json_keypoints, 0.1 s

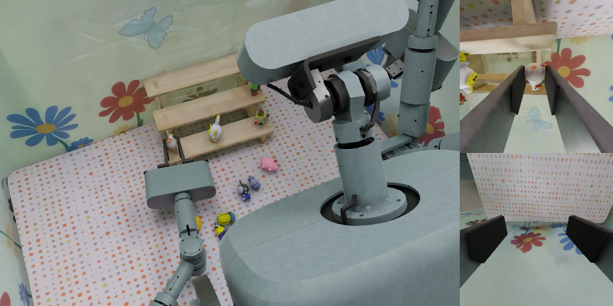R 400 -407 250, -3 -2 -100, 100 5 -4, 88. L 562 105 90, 97 -15 -20, 16 99 2, 27. Camera -35 187 1004, 48 -20 -85, -37 -93 0
{"right": {"points": [404.1, -405.0, 370.2, 346.3, -410.0, 252.2, 453.6, -404.2, 248.4]}, "left": {"points": [445.4, 123.3, 114.2, 565.3, 128.5, 90.8, 558.0, 82.3, 89.8]}}

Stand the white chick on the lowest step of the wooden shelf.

{"right": {"points": [404.1, -405.1, 370.2, 346.3, -410.0, 252.2, 453.6, -404.2, 248.4]}, "left": {"points": [444.9, 123.4, 112.8, 563.7, 123.2, 88.3, 558.1, 87.8, 87.5]}}
